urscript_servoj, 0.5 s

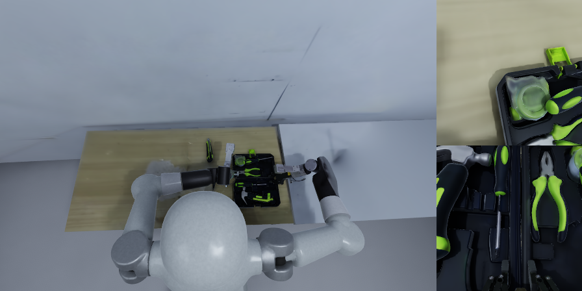R joints 33 70 -52 -70 27 -18 75, 351 -358 38, -1 64 -77, 100 2 0, 24. L joints -62 4 90 -82 -128 12 65, 394 -141 39, 34 -26 -90, -19 -96 21, 5. Camera 45 -29 1193, 41 -3 -91, -3 -100 1
servoj([0.5785, 1.2222, -0.9125, -1.2185, 0.4639, -0.3199, 1.3010]) # right
rq_move(166) # right
servoj([-1.0783, 0.0666, 1.5716, -1.4365, -2.2291, 0.2102, 1.1311]) # left
rq_move(237) # left

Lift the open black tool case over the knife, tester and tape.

servoj([0.5827, 1.2148, -0.9172, -1.2116, 0.4605, -0.3226, 1.3015]) # right
rq_move(124) # right
servoj([-1.0707, 0.0673, 1.5790, -1.4351, -2.2274, 0.2104, 1.1224]) # left
rq_move(138) # left
